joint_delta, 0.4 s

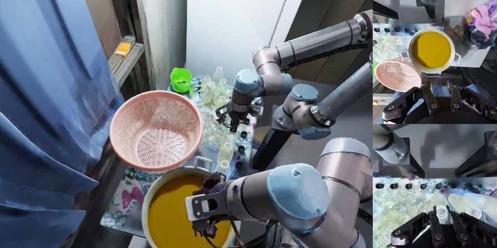R joints 108 -105 128 -111 -90 22, 290 -69 173, -1 0 -100, 5 100 0, 28. L joints 71 -127 112 -103 -81 -14, 372 358 443, 51 -2 -86, 3 100 0, 52. Camera 356 505 1036, 13 -53 -84, -97 -24 0

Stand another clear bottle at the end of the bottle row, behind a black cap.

R499489474538498494527 L500500500500500500499
